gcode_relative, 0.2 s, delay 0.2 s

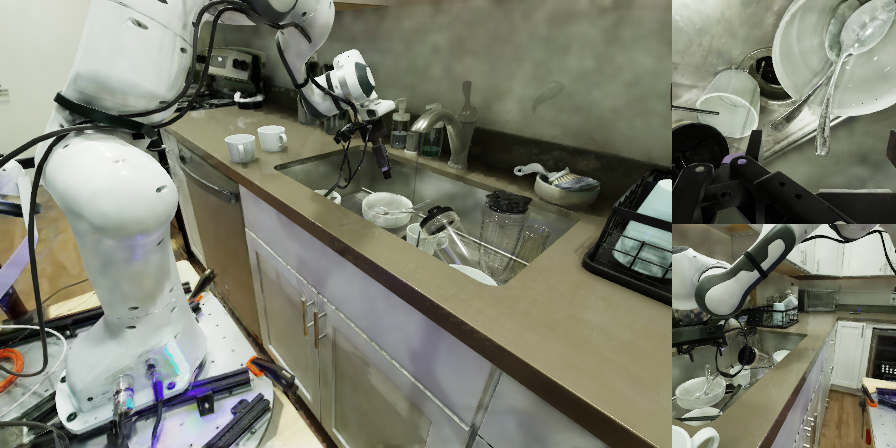R 685 109 -12, 20 -37 -91, 74 66 -11, 88. Camera -18 -491 345, 55 66 -50, 77 -64 0

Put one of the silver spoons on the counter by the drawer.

G91 G1 X-0.4 Y0.1 Z0.1 A-0.2 B0.0 C0.1 S88.0
